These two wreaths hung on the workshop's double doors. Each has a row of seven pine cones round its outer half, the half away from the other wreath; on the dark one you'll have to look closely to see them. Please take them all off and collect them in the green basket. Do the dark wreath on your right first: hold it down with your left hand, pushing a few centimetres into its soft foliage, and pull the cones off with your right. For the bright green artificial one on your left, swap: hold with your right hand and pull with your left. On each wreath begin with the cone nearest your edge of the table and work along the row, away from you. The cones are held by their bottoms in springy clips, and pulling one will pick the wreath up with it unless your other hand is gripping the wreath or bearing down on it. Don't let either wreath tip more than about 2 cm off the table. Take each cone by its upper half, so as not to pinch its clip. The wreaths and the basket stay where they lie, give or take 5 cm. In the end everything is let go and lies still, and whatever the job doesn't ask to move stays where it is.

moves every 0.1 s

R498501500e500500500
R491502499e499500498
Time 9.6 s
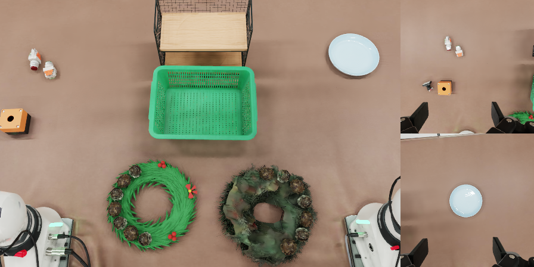C569 R638643414504599510600497494089e635596289 L374637392495600499600505504089e372594278

R480505497500501501500e497499496
R465507495500502501500e495498493
R450510491500504502500e494498490
R438513487500505502500e493497485
R428515480501505503500e492496480
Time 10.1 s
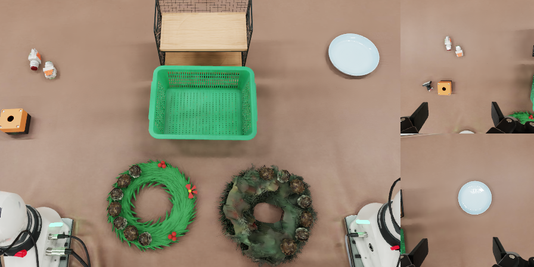C569 R624648413503600508600498492089e634596289 L374637392495600499600505504089e372594278

R421517471501506503500e493495474
R415519461501507504500e494494468
R410520451500508504500e496494464
R408522442500508505500e499494462
R408525433500509505500e502494460
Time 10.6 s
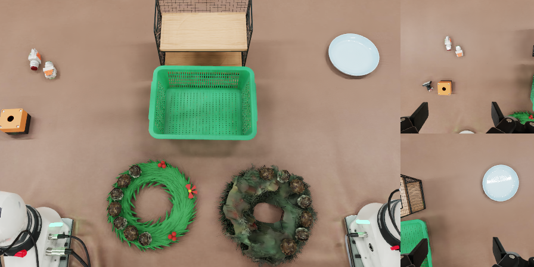C569 R589656400501600506599500485089e630595282 L374637392495600499600505504089e372594278

R410528425499509505500e506495459
R414530415499510505500e510496459
R419532407499510504500e514497459
R426533399499511504500e518498460
R434534393498511504500e522499461
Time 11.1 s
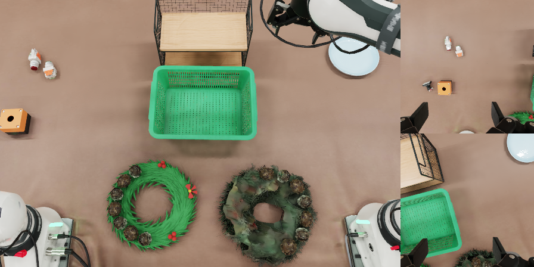C569 R554670369499600503597501474089e632594272 L374637392495600499600505504089e372594278

R445535388498512504500e527500463
R456536386498512503500e531501466
R467536384498512503500e535502469
R478536384499512503500e539503473
R489536386499513503500e542505476
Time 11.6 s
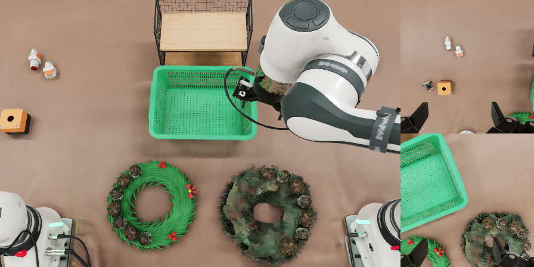C569 R536685326500600500592500461089e639594264 L374637392495600499600505504089e372594278

R499536390499513503500e544506481
R509536395499512502500e545507485
R517535402499512502500e546508490
R524533409500512502500e546509494
R529532417500512503500e546510498
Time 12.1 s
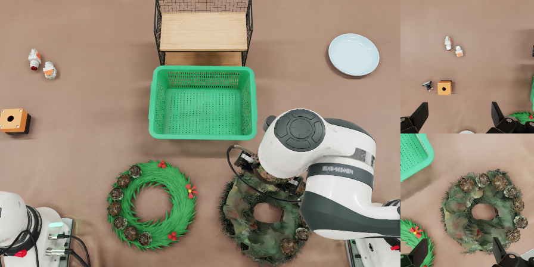C569 R538701288502600500586498449089e649595262 L374637392495600499600505504089e372594278

R533530425500512503500e546510501
R536528434500511503500e544511504
R537525442500511503500e542511507
R536523450500510504500e540512509
R534520457500509504500e537512510
